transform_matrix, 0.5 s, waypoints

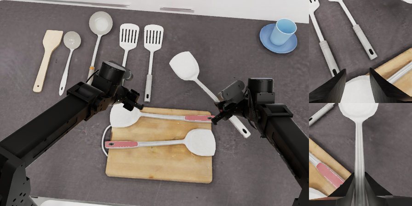R 420 -187 84, 47 44 -77, 66 -75 -2, 16. L 418 108 97, 51 -28 -81, -46 -89 2, 37. Camera 35 1 854, 43 2 -90, 9 -100 2
right matrix: 0.585 0.659 0.472 0.420 0.494 -0.752 0.437 -0.187 0.643 -0.022 -0.766 0.084; gripper: 0.016
left matrix: 0.729 -0.457 0.510 0.418 -0.365 -0.889 -0.276 0.108 0.580 0.015 -0.815 0.097; gripper: 0.037

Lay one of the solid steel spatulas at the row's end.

right matrix: 0.765 0.088 0.638 0.548 0.064 -0.996 0.060 -0.284 0.641 -0.005 -0.768 0.073; gripper: 0.000
left matrix: 0.365 -0.884 0.293 0.335 -0.681 -0.468 -0.564 0.038 0.635 0.006 -0.772 0.096
